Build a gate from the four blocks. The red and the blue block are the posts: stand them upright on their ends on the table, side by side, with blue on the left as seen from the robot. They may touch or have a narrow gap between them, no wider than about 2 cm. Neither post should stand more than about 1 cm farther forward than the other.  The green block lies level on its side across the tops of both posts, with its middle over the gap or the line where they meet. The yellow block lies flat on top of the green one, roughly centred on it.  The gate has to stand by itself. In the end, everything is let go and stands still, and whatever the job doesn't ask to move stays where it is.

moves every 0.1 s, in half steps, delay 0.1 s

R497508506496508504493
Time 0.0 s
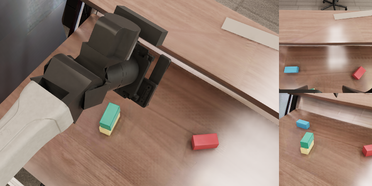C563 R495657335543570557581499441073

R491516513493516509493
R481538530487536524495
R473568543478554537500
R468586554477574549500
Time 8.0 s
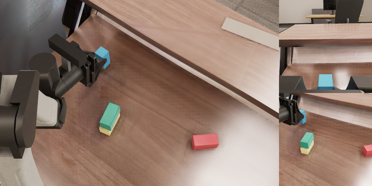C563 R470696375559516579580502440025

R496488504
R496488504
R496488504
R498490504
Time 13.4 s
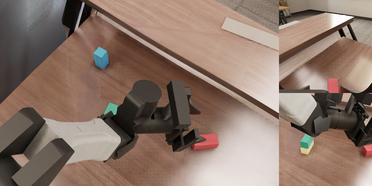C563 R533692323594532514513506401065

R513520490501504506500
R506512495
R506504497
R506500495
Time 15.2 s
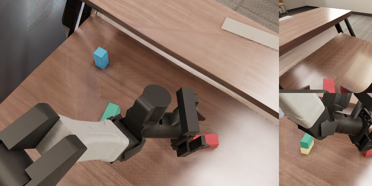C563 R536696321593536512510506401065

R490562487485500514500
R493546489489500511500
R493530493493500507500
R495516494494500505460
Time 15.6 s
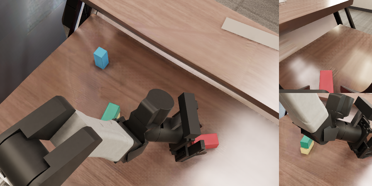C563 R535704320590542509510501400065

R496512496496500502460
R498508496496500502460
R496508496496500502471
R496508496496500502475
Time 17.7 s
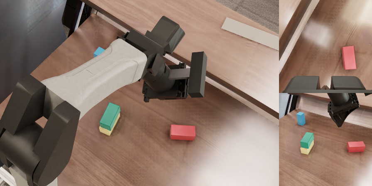C563 R511693341545589503487510401000

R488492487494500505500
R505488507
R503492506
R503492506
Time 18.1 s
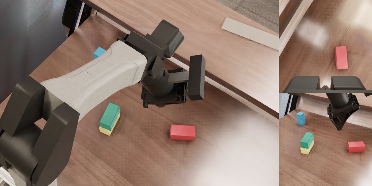C563 R509693338543590499488504401000

R503492506
R508492501503502490540
R512494497502502482540
R526492481501502460540
R529492458500502444536
R530486444494504432518
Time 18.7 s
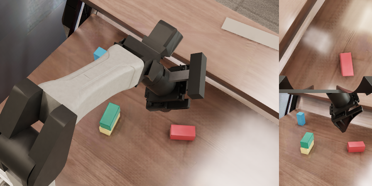C563 R514693340555583504488512401052

R533482436490504429508
R531488434486506433500
R526496429481508440500
R516504432477508454500
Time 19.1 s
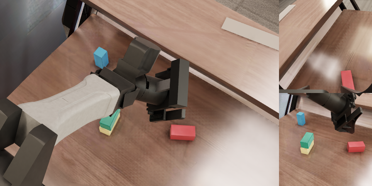C563 R521690337583555508494524403065

R507510437476508465500
R500518448475506477500
R495528456474504485500
R492536465475502495500
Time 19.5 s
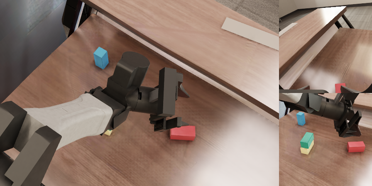C563 R525689332593537504495522403065

R488546469476502503500
R485542474480500504500
R485534478484500504500
R485528478486500504500
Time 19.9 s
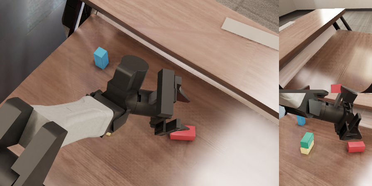C563 R525691330593536501495516401065

R488526479488500503500
R488524479488502503500
R488524479490502503500
R488524481490502503500
R488522483490500503500
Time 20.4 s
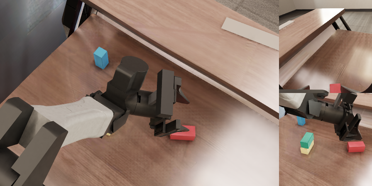C563 R525692329593536501495515401065

R493514491494500501500
R495506494
hold
hold
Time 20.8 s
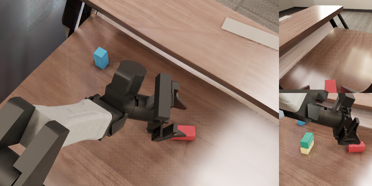C563 R523695327593537499495511401065

hold
hold
hold
hold
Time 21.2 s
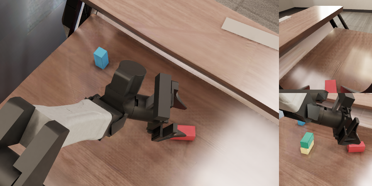C563 R523695328593537499495511401065

R498522498494500505500
R497542494489500507500
R495560493483500510500
R493562491483500512500
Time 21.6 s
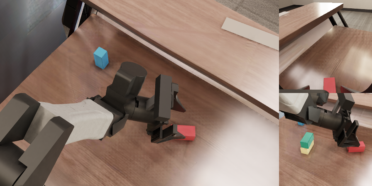C563 R523699327592539498494507400065

R495544493489500507500
R498526496493500505500
R500512498496500502460
R500504500498500502460
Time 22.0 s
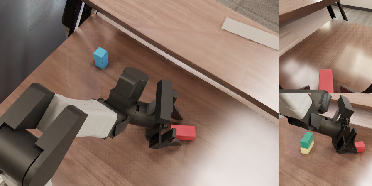C563 R522706326590543495494500400058

R500500500500500500460
R500500502500500500471
R500500500500500500475
R500500500500500500475
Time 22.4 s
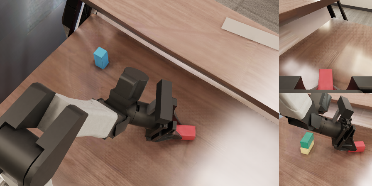C563 R522706325590543495494500400026

R500500500500500500475
R502486504504500500490
R503472508508500499490
R493458523513500509490
R482444538520500516490
R472436570531500529490
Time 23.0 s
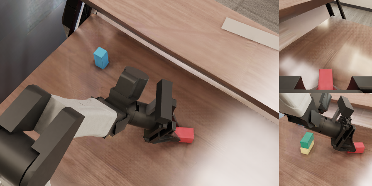C563 R520706324588547492494495400026

R466428592543502537490
R457424614554510548490
R448426623559518558490
R433440635563528571490
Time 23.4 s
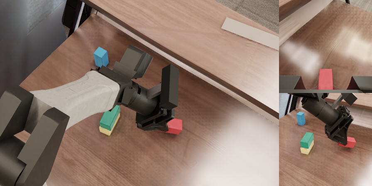C563 R512699330573568491492496400026

R421460638560534584490
R409480637559540594490
R403484636560544598490
R403484634558544598490
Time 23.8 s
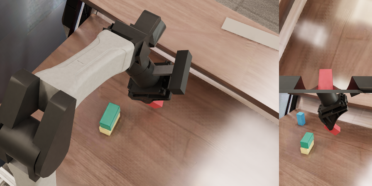C563 R500695346538593498475508404026

R404482628556544600490
R416482612551540591490
R425480599544534584490
R443480581536526566490
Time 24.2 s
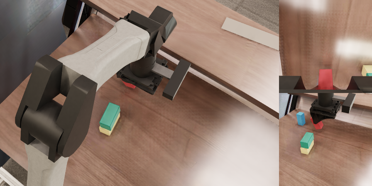C563 R487697362495599515452511413026

R462482571530522555490
R479486549520516538490
R492492531511512527490
R500492520508510515490
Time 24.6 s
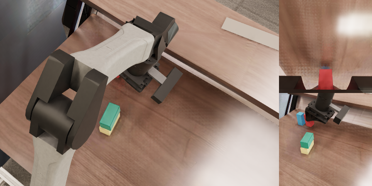C563 R479699369473593526442506419026

R508490517507508509490
R512486515507506505490
R512488513505506506490
R512488513504506504490
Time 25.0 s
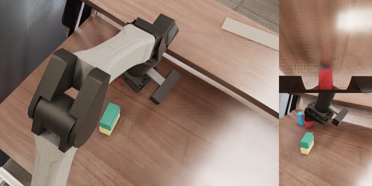C563 R478699370470591527441505419026

R512486513504506504490
R514484513506506503490
R511486511506504503490
R507490507
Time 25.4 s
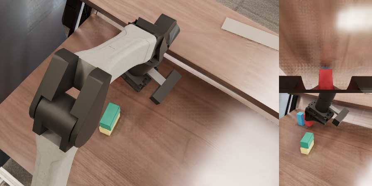C563 R479699371469591529440505420026

R503494506
R500498504
hold
hold
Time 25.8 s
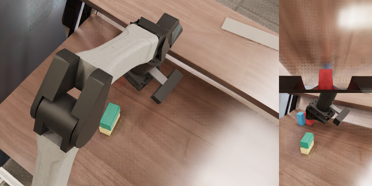C563 R480698372469590530439505421026

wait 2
R496506500498500498490
R492510503496498498490
R484518504494498501490
R482524502492496501490
R478522503492496501490
R480518502494496501490
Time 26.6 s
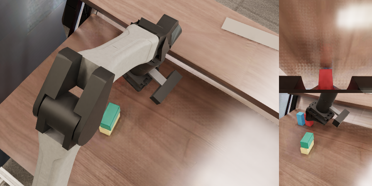C563 R479700372467590528439503421026

R488510501
R492506499
R494504499
R494502499
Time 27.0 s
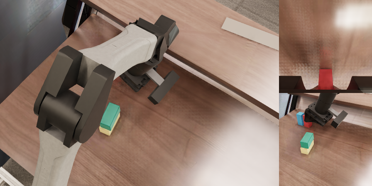C563 R478701372466590527440501420026

R494502499
R494502499
R494502499
R496502498
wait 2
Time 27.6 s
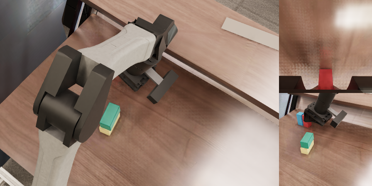C563 R477701373466590527440501420026

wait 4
R500502498498498498540
R500502498498498498540
R500500500500498498537
R502498502502500502515
R502496502
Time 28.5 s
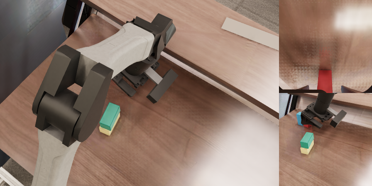C563 R477702372468591525441501420068

hold
hold
R500496502
R500496502
R500486504504500500510
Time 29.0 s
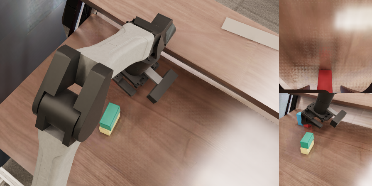C563 R477702372468591525441501420065

R500478504506500497510
R502448498509502489505
R501418490512504483500
R503400453500506462500
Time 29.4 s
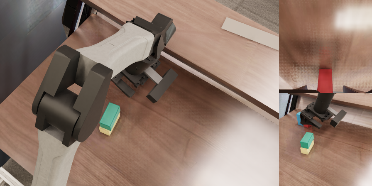C563 R477700373469591527441503420075

R502400415485508443500
R505440387472502429500
R514480378464496418500
R525510370460494414500
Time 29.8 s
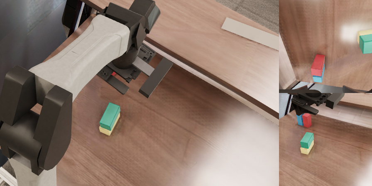C563 R475684362492597524444515419074

R531518366458492412500
R536512377464490418500
R538502393473490423500
R535510419477490440500
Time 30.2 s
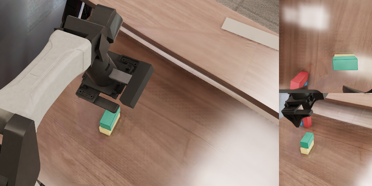C563 R475686344528596506456519412074

R529518438479494454500
R523524459483496472500
R517522472486498481500
R512514483491498489500
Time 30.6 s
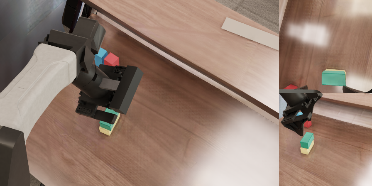C563 R478688337546589498463518409074

R506514485493498493500
R503516488493498495500
R501516488493498495500
R501516488494498497500
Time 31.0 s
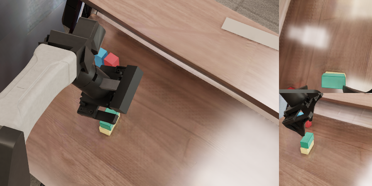C563 R479688336548587498464517408074

R501514488494498497500
R501514488496498496500
R501512490
R499508492
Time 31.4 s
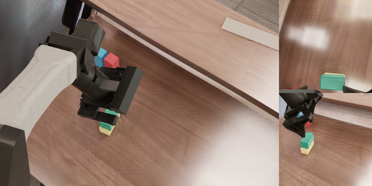C563 R479689335549587496464516408074

hold
hold
hold
hold
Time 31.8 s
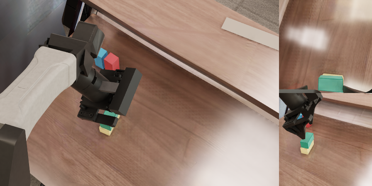C563 R479690335550587496465515408074

hold
R500518498492500503500
R499536494484500504500
R497554492479500506500
R497560490477502507500
R497544492483502506500
R499528494488502503500
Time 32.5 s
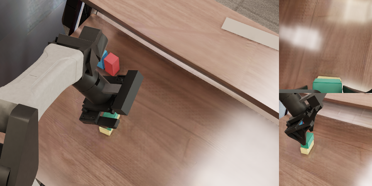C563 R479698333547587486465504406074

R500512498496502502460
R500506500498502500460
R500506500498502500460
R500506498498502502460
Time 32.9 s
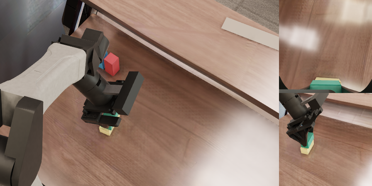C563 R479700333547587484465502406058

R500506498498502502460
R500506498498502502460
R500490502504500500490
R501476506510500497490
R498458532512476497490
R494438557514454496490
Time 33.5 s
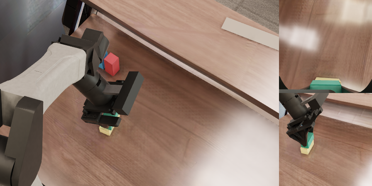C563 R479699333547587485466502406057

R492426587511426495490
R490416608509410493490
R485418616505398493490
R481428611499392492490
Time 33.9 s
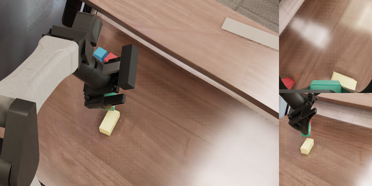C563 R478692346551586506498508400057

R482446609495390491490
R482460607493390491490
R483472595493398491490
R482474587495408491490
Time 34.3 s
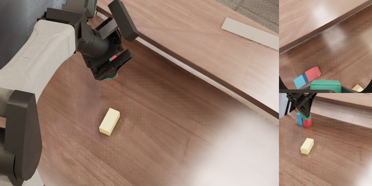C563 R477686364545584531548507412057

R484480570497424492490
R485486562500438496490
R487494544500458498490
R492498533500474500490
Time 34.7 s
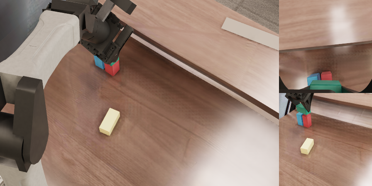C563 R475687373534584542575502434057

R495492525502484502490
R497484525504490502490
R497478523508492501490
R499476522508494501490
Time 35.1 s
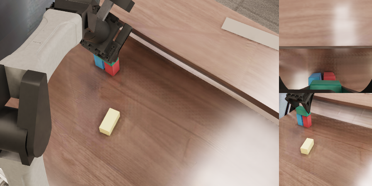C563 R474689374531586541580501439057

R498476518508496501490
R498476520508496501490
R498476518508496501490
R500480516506498499490
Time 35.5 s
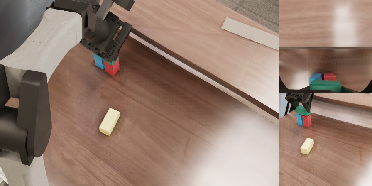C563 R474689374530585542580501440057

R499486510
R499492506
hold
hold
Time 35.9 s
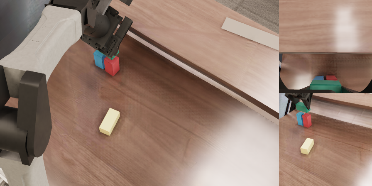C563 R475686376530584545580503441057

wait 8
R500514500496500502490
R500528498494500503490
R500534498492500503490
R500534496492500503490
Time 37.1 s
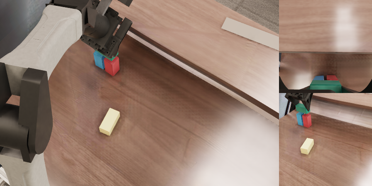C563 R474688377530585543581502441057

R502522496
R502512496
R502506498498500500518
R502506496498500500518
